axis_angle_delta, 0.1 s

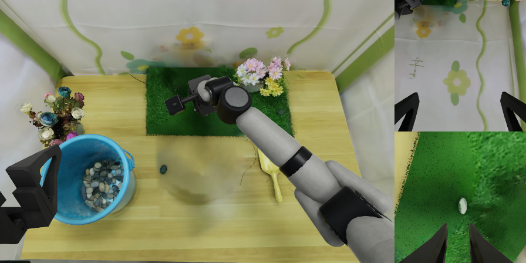R 527 39 84, 13 18 -97, 90 38 20, 23. L 282 253 464, 80 -1 -60, 0 100 -2, 89. Camera 219 35 731, 33 2 -95, 1 -100 -2

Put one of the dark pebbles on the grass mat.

right position: -1.6 -0.6 0.4; rotation: -0.18 0.98 -0.05 1.6; gripper: 2.3
